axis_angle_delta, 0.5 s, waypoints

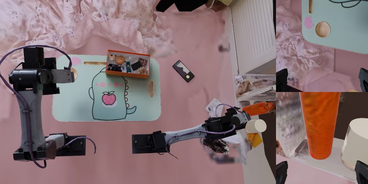R 137 -801 6, 30 -92 -25, -95 -32 3, 83. L 277 227 312, 34 -8 -94, -94 -9 -33, 89. Camera 8 -3 1164, 23 -13 -96, -3 -99 13

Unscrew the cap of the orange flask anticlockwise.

right position: 2.4 0.1 0.1; rotation: -0.43 -0.17 -0.89 13.3; gripper: 8.3
left position: -1.0 3.1 -1.1; rotation: 0.69 0.00 -0.72 16.9; gripper: 9.0
